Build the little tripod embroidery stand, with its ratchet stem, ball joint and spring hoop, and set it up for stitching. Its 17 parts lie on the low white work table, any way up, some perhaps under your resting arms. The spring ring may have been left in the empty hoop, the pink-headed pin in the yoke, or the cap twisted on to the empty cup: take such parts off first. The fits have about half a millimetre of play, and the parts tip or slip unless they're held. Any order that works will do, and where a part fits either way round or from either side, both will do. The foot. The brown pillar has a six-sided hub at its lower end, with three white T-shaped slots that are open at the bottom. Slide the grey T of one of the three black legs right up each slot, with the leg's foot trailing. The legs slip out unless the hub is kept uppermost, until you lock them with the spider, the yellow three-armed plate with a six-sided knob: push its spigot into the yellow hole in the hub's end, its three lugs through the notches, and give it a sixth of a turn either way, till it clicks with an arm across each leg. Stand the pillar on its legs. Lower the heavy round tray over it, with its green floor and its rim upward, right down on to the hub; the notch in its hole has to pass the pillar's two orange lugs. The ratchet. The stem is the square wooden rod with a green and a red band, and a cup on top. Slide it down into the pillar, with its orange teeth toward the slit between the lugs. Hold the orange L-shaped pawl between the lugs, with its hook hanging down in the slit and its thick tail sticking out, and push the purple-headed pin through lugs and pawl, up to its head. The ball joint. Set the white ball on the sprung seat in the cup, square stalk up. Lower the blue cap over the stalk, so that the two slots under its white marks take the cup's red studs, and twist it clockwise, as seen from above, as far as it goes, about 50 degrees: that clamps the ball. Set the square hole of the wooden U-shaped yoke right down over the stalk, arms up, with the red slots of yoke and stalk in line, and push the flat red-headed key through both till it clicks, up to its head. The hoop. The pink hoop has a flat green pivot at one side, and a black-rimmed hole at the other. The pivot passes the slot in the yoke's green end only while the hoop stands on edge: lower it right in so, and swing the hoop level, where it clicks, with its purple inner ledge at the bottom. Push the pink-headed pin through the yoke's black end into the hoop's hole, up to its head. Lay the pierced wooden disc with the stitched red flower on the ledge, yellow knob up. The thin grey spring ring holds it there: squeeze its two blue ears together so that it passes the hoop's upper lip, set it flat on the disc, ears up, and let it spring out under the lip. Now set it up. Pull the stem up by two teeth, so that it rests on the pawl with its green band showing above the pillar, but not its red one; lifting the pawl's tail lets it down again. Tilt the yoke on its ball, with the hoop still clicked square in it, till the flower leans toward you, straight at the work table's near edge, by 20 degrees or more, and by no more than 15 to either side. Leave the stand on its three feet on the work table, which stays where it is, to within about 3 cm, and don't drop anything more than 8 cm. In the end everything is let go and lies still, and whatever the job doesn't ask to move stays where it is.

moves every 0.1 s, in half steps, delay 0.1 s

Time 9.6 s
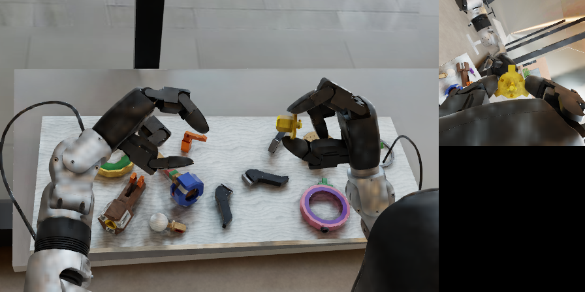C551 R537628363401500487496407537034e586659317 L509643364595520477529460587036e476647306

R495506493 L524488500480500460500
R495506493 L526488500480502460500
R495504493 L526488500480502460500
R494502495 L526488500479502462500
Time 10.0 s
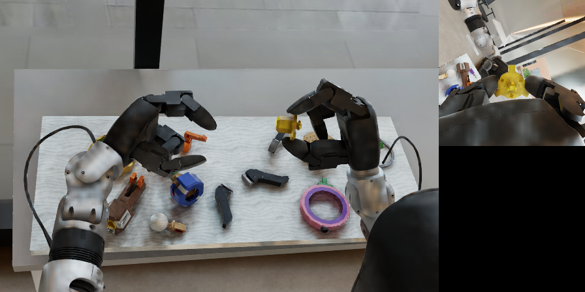C551 R537629363401500486495407537034e586659317 L512642364597493478518466592036e479650305

R496502498 L528486499479502462500
L530484499480502460500
L532482497480502460500
L534482497480504460500
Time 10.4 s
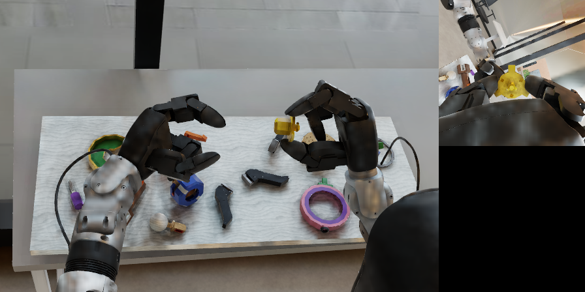C551 R536629362401499486495407537034e586659316 L516641365593467484509476597036e482654303

L539478496481504462500
L541478496483504464500
L535482495488504475500
L531482493493504485500
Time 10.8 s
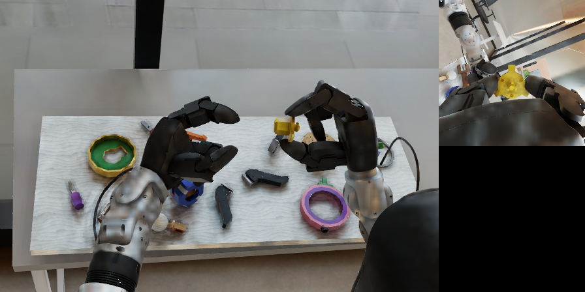C551 R536629362401499486495407537034e586659316 L520638366584447489504486599036e485657302

L529484491497504494500
L531486489498506496500
L529488491500508496500
L529488491500508496500
